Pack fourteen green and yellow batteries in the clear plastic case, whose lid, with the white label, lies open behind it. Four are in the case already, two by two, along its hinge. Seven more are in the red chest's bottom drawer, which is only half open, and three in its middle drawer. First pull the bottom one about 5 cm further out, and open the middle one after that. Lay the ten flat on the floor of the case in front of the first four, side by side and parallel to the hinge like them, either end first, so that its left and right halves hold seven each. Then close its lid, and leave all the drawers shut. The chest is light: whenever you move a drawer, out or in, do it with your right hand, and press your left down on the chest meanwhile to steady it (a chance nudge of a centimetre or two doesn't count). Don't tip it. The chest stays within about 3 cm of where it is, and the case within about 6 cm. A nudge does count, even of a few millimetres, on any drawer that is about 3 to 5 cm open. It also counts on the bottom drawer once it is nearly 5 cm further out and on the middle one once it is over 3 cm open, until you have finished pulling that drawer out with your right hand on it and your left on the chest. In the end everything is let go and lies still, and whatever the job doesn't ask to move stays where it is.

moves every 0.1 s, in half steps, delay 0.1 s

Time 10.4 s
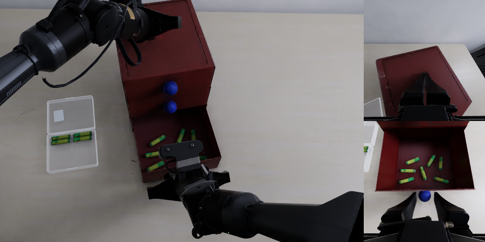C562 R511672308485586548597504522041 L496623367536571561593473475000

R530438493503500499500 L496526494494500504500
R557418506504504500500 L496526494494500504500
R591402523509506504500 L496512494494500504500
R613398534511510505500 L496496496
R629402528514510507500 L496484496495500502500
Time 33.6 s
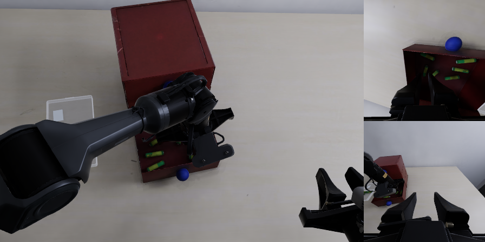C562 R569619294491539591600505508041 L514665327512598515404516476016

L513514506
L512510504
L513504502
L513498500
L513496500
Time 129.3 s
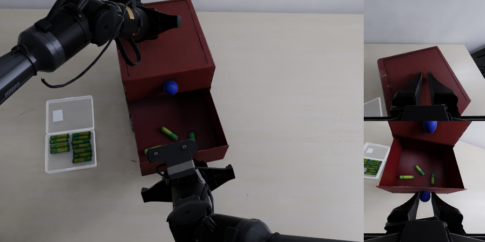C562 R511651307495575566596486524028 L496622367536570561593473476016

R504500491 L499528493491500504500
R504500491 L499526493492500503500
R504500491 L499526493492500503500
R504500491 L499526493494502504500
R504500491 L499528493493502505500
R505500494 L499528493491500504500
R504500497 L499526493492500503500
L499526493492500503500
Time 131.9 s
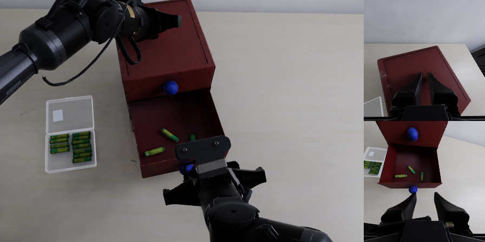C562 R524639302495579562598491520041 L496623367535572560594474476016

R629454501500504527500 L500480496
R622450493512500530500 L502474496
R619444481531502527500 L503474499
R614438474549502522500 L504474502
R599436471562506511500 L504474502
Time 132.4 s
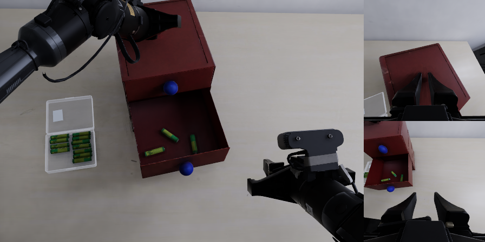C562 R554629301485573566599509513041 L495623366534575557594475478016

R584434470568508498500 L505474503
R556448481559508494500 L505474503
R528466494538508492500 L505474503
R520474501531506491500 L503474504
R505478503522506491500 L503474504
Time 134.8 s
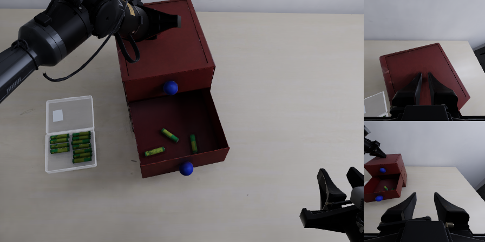C562 R570619294491540591600502509041 L495623366533575557594475478016

R500482504 L512456490505504498505
R500484504 L517436475504506500505
R500484504 L531436424503518508500
R500484504 L546438380505528512500
R500482504 L545446346506536514500
R500484504 L537458335507538517500
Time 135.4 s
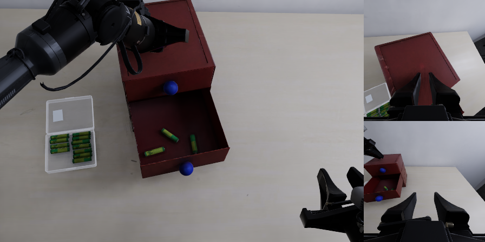C562 R570619294491540591600502508041 L499620352533580550593481470020

R500484504 L518478337508546524500
R500482504 L506492340507554530500
R500482504 L494518368505574538500
R500482504 L492538395505588545500
R500484504 L494562439497600546500
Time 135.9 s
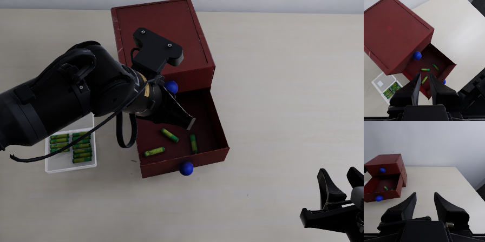C562 R570619294491540591600502508041 L499624318528589536577502436020

R500484504 L501578467490602542500
R500484504 L510584485480580535500
R500484504 L511580496477554529500
R500484504 L512556504479526519500
R500486504 L511538505485512513500
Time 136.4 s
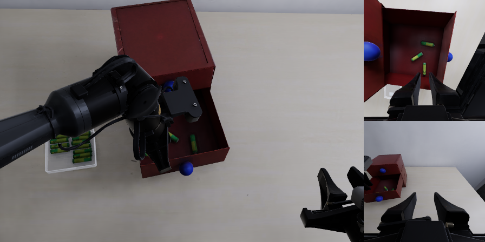C562 R570618294491540591600502508041 L496644310511599508528505404020

R500486504 L513510506492504503500
R500486504 L514492507
R498486504 L513480509504500493500
R498486504 L513478509504500491500
R498486504 L513478509504500491500
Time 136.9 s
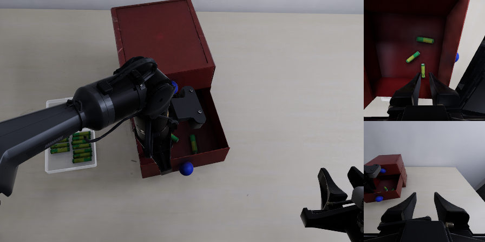C562 R570618294491540591600502508041 L495650310504600502525500403020

R500486504 L513478509504500491500
R501486503 L513478509504500491500
R501486503 L513480509504500491500
R501486503 L513478509504500491500
R501486503 L512480508504500491500
R500486504 L512482508504500493500
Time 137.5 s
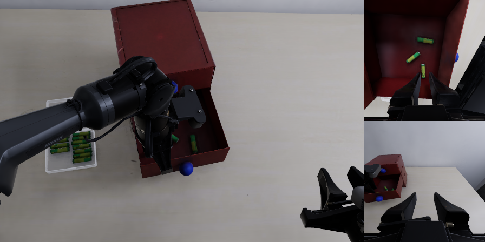C562 R570618294491540591600502508041 L496650310505600502525500403020

R500486504 L512482508504500493500
R500486504 L511482505504500493500
R500486504 L511484505504500493500
R500486504 L511484505504500493500
R501488503 L511484505504500493500
R501492503 L509484504504500493500
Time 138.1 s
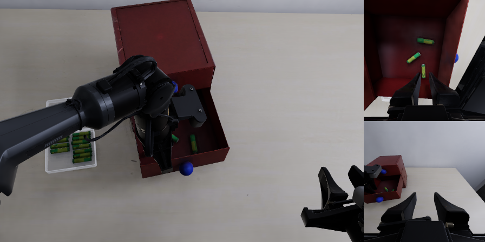C562 R570617295491538592600502508041 L496649310505600502525500403020

L507484504503500495500
L506486505503500495500
L506486505
L504488504
L504488504
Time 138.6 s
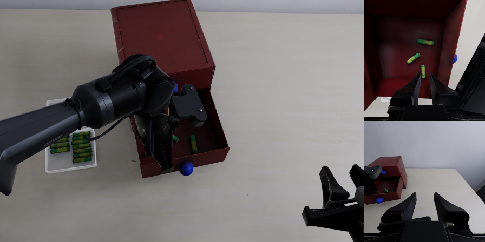C562 R570616295491538592600502508041 L496649311506600502525500403020

L504488504
L504488504
L504488504
L504488504
L504488504
L504490502
L504494502
L502498501
L502498501
hold
L502514501
L503530499
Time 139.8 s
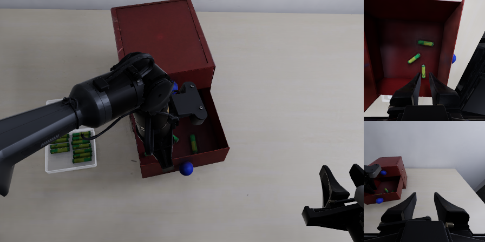C562 R570616295491538592600502508041 L497648311507600502525500403020

L501542498
L499548497
L499546502
L498542504
L498538504
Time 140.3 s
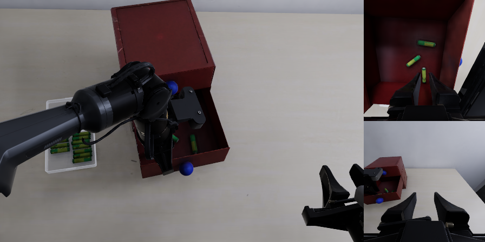C562 R570616295491538592600502508041 L497653311509600504525501403020

L496534503
L497528501
L496522498
L496518498
L495518497
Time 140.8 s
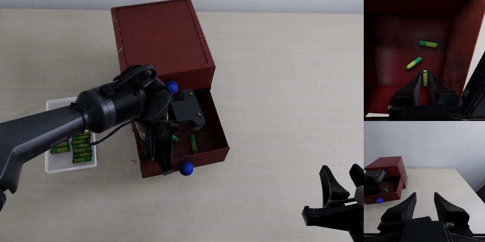C562 R570616295491538592600502508041 L497655312509600504525502403020

L495518497
L495518497
L497516496
L497516496
L497514496
L497512496
L497512496
L497512496
L499510497
L498510499
L498510499
L499510497
L499510497
L499510497
L498510499
L499510497
L499508497
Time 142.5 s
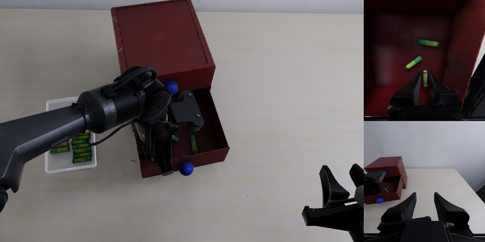C562 R570616295491538592600502508041 L497657312509600503525501403020

L498506499
L498506499
L499506497
L499506497
L499506497
L499506497
L499506497
L498506499
L498504499
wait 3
L500504500500500500480
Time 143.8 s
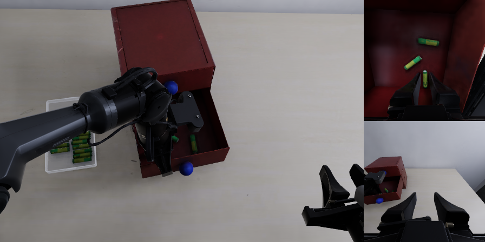C562 R570616295491538592600502508041 L496657312508600503525501403020

L500506500500500500480
L500504500500500500491
L500504500500500500491
L500504500500500500491
L500504500
L500482500504500496491
L500460500508500493491
L500424500514500485491
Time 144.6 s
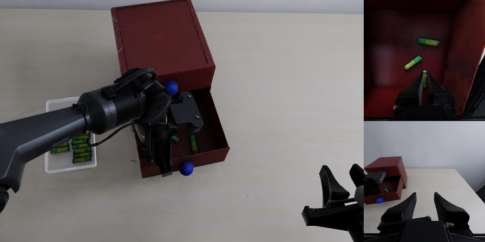C562 R570616295491538592600502508041 L496657312509600503525501403009

L500392500520500478491
L499374502524502474491
L499368502524500474491
L459396506524502483491
L420420509525504495491
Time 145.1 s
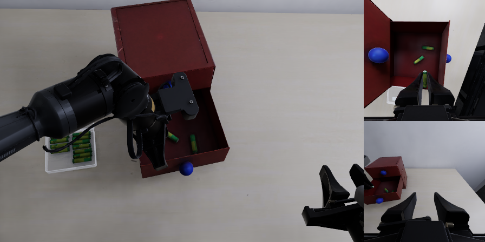C562 R570616295491538592600502508041 L496638312522596516525510404009

L378476513521506508491
L359518515518506518491
L356556520515508523491
L364574526513510524491
L373586526512510521491
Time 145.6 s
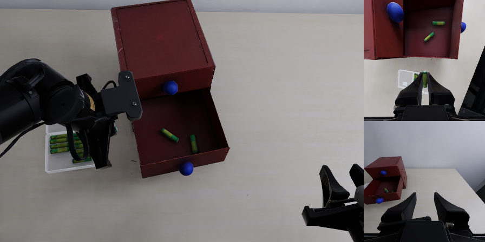C562 R570616295491538592600502508041 L471640313516596524522520404009

L378592525511512519491
L386590513508512515491
L393590505505512516491
L422590499503510513491
L447588498503508508491
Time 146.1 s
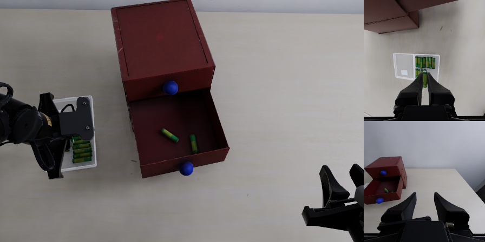C562 R570616295491538592600502508041 L446661315507596526513525404009

L475572501504506504491
L490558506505504503491
L498538508
L499526506
L500512504
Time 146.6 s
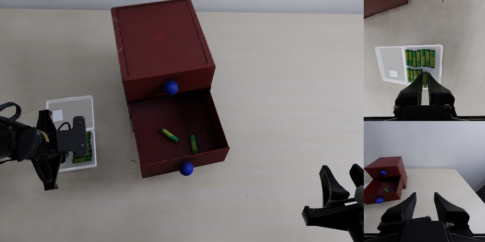C562 R570616295491538592600502508041 L441675314505596527511526404009

L499506502
hold
hold
hold
L496502503499500506491
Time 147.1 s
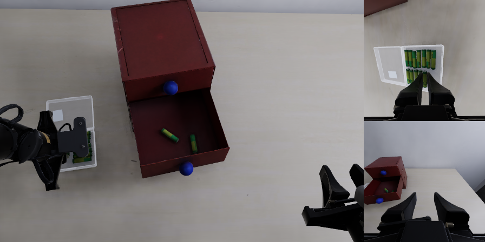C562 R570616295491538592600502508041 L441676315506596528511527404009

L492502503499498511491
L492502503498498508491
L494500504
hold
hold
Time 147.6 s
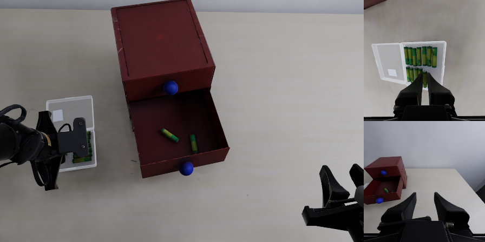C562 R570616295491538592600502508041 L440676315501596528511527404009

hold
hold
hold
hold
hold
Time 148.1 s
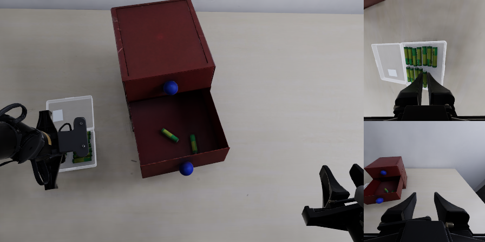C562 R570616295491538592600502508041 L440676315501596527510527404009

hold
hold
L500500500500498500514
L500500500500498500507
hold
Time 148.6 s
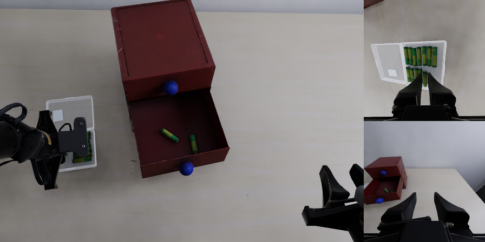C562 R570616295491538592600502508041 L440676315501596527510526404015

hold
hold
hold
hold
L500498504
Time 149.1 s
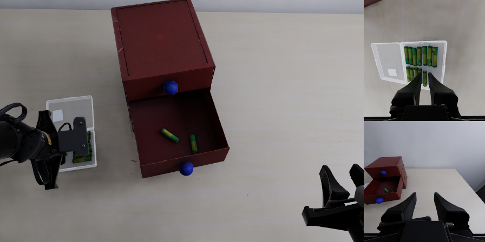C562 R570616295491538592600502508041 L439676315501596527511526404016

L501498507
L499500511
L498500513
L498500508
L498500504
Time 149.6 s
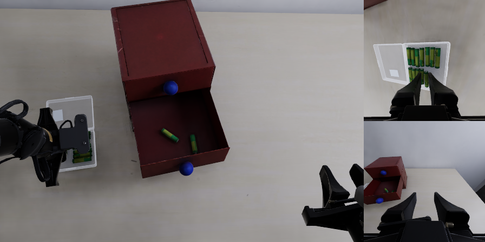C562 R570616295491538592600502508041 L440676317501596527510527404016

L498478499
L498456499
L504420502503502499500
L510396503503506499500
L547390505503522499500
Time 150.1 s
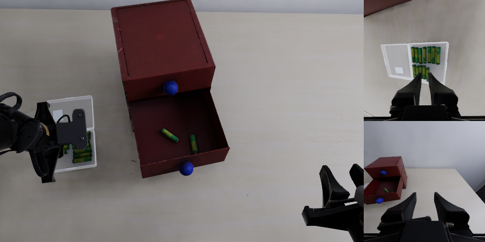C562 R570616295491538592600502508041 L439669317500596526509526404016

L581394504504536500500
L612404495504550502500
L626410484504558502500
L631414474504562502500
L634416468504566500500
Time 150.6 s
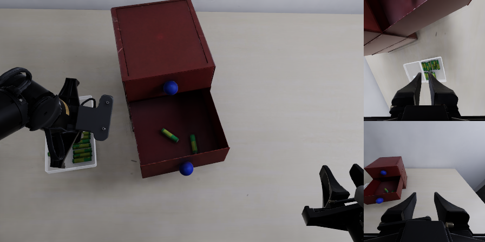C562 R570616295491538592600502508041 L457649318506596528480528406016

L637424467506570501500
L640432469504574500500
L646452481505580503500
L648464491505586503500
L649484500506590501500
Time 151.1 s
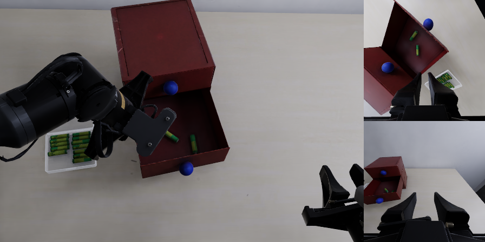C562 R570616295491538592600502508041 L485635317519595526436532430016

L650500503506592501500
L615530501499572506500
L582552496492550512500
L544548493487526513500
L521534490487512513500
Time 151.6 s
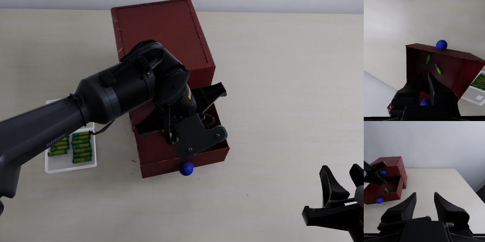C562 R570616295491538592600502508041 L509639321525596515409528470016

L511520492490506506500
L509516491495504502500
L508510493
L508504493
L508500493
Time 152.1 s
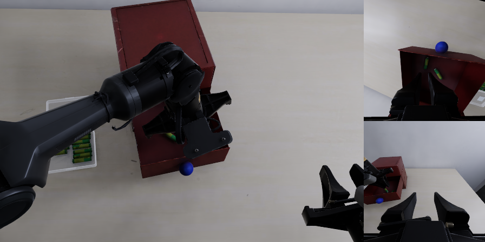C562 R570616295491538592600502508041 L510644320519598510407521471016

L508498493
L508498493
L507498495
L504498496
hold
hold
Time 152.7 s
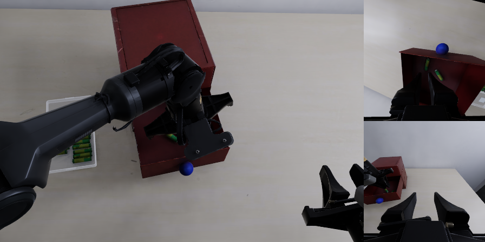C562 R570616295491538592600502508041 L511644320520597509407522472016

hold
L504514496506508505511
L505528494513516511511
L507540495520522514506
L505548498522522518500
L503548504519520516500
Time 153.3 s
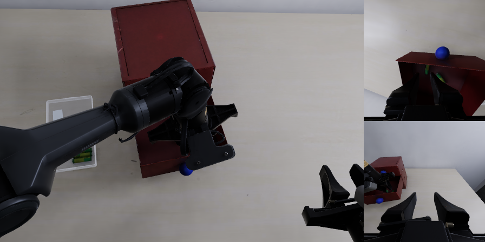C562 R570616295491538592600502508041 L512648318518598513404520481027

L502542505518516513500
L497534510512510508500
L496530513508506506500
L496524513504504504500
L495520515
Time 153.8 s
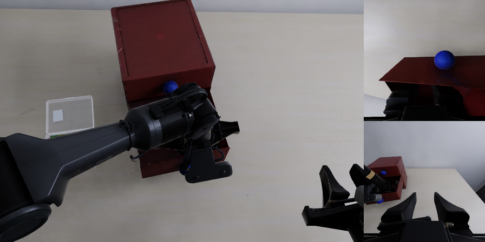C562 R570616295491538592600502508041 L513655318513597519402515491027

L494514513
L493508510
L494506508
L494504508
L494504508
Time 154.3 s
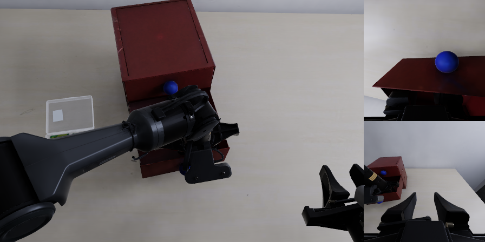C562 R570616295491538592600502508041 L513657318513597519401515492027

L494504508
L494504508
L494504508
L494504508
L495504506
L496502504
L496500503
hold
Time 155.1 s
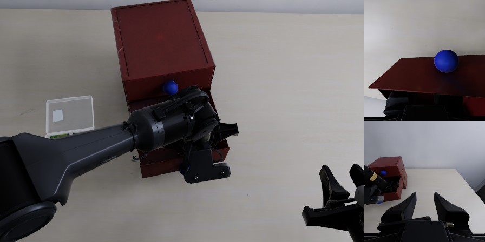C562 R570616295491538592600502508041 L513658319512597520401514493027

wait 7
L499500502500498500473
L499504502500498500473
L500504500500500500487
L500502500500500500491
L500502500500500500491
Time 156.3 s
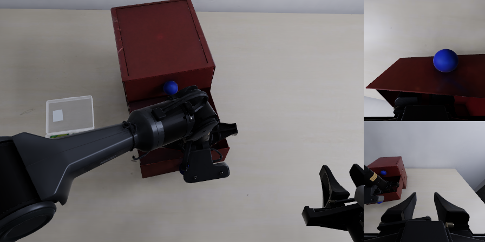C562 R570616295491538592600502508041 L513658319512597520401514493009

L500502500500500500491
L500480500502500496491
L500458500504500493491
L500422500509500487491
L500390500513500482491
L496372496515496478491
L489368495515494478491
L443400485506462483491
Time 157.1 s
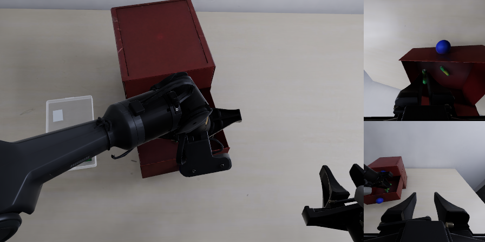C562 R570616295491538592600502508041 L513641320522593528403525494009

L398430476495432487491
L359476473490406488491
L341506475487392489491
L338536489491392491491
L343552502493396492491
